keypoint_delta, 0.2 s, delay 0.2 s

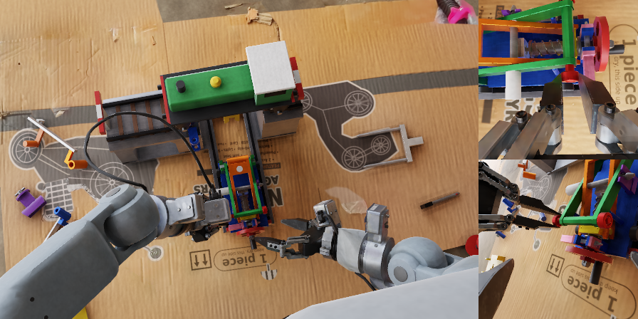R 58 1101 165, -83 48 28, 56 70 45, 101. L -26 1125 194, 51 85 15, 18 7 -98, 15. Camera 1206, 0 96 27, 100 0 0

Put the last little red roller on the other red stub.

R500500500497497498502503502 L506500501497499515502501485
